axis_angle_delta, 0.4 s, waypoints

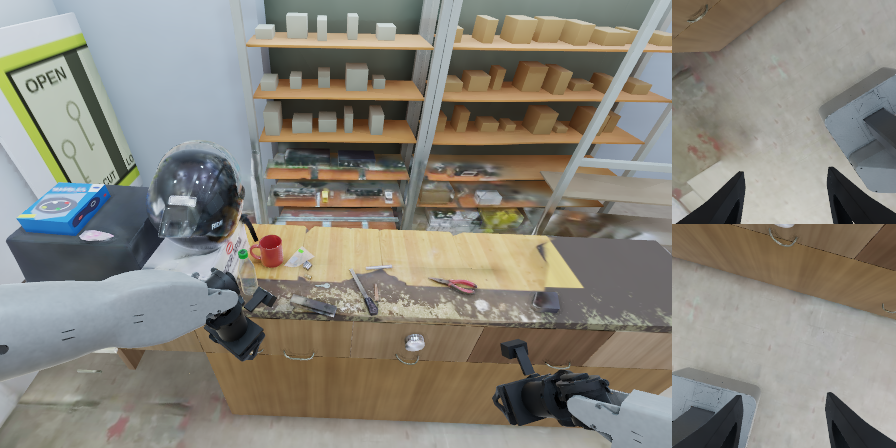R 468 -306 204, 41 11 -90, 26 -97 0, 50. L 540 254 246, 8 -6 -99, -56 -83 0, 50. Base. Head 0 40. Camera 157 62 915, 77 0 -63, 1 -100 2

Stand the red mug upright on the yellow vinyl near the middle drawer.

left position: 0.0 0.0 0.0; gripper: 4.9
base: 1.0 0.0 0.0
